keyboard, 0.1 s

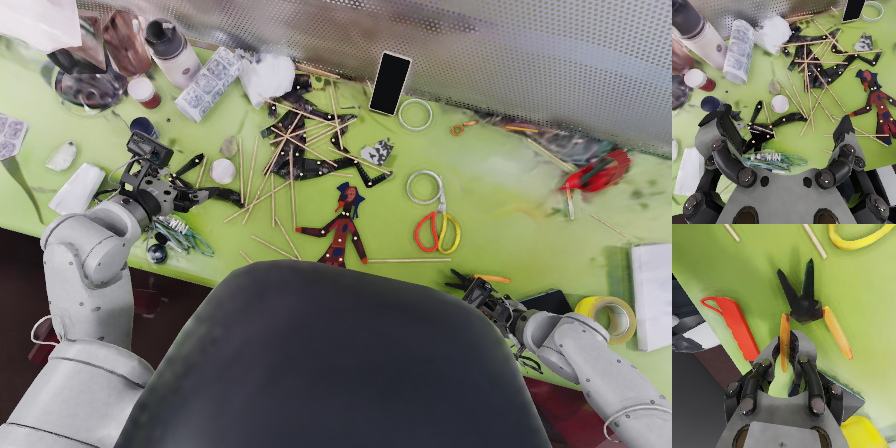R 329 924 -12, -33 90 27, 63 0 78, 13. L -291 750 251, 37 61 70, 88 2 -48, 121. Camera 960, 0 98 19, 100 0 0

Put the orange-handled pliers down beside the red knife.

R> f3 x13
